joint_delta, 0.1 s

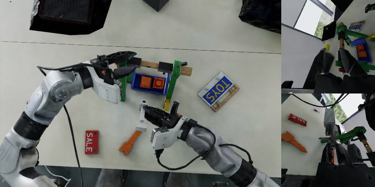R joints -35 -54 40 -31 7 11 24, 267 16 134, 40 87 -30, 71 -8 70, 9. L joints -61 66 -36 2 -20 -12 -41, 361 58 246, 50 -82 -28, -53 -4 -85, 33. Camera 145 19 834, 24 2 -97, 10 -100 0

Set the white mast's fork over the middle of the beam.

R313484457547671678698491 L398409472576476704510502
